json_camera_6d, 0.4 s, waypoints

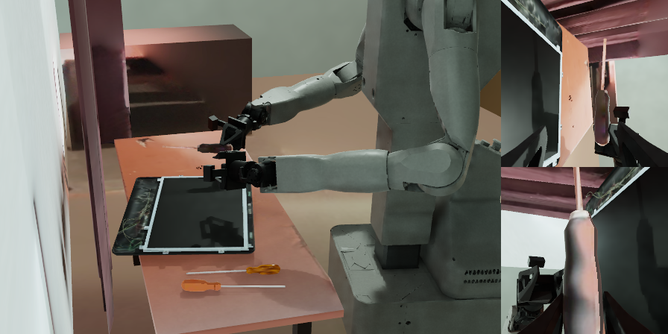R -86 -63 1993, -49 54 -69, -7 76 64, 32. L -93 3 1810, -62 -8 78, -1 -99 -11, 57. Base. Camera 877, 0 -92 -39
{"right": {"position": [-0.086, -0.063, 1.993], "rotation": [-0.872, -0.359, 0.334, -0.068, 0.763, 0.643], "gripper": 0.032}, "left": {"position": [-0.093, 0.003, 1.810], "rotation": [-0.783, 0.078, -0.618, -0.008, -0.993, -0.115], "gripper": 0.057}, "base": [0.000, 0.000, 0.000]}

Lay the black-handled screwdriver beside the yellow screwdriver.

{"right": {"position": [-0.078, -0.053, 1.951], "rotation": [-0.866, -0.308, 0.394, -0.034, 0.822, 0.568], "gripper": 0.000}, "left": {"position": [-0.094, -0.016, 1.837], "rotation": [-0.783, 0.137, -0.607, -0.006, -0.977, -0.212], "gripper": 0.059}, "base": [0.000, 0.000, 0.000]}
